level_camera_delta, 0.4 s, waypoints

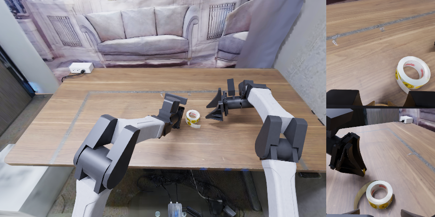R 213 577 523, -92 32 21, 25 8 97, 74. L 51 614 495, 32 57 76, 92 1 -40, 22. Camera 638, -1 72 69, 100 1 0

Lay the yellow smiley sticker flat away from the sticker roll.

R500507500499500500501 L453467504480500509496
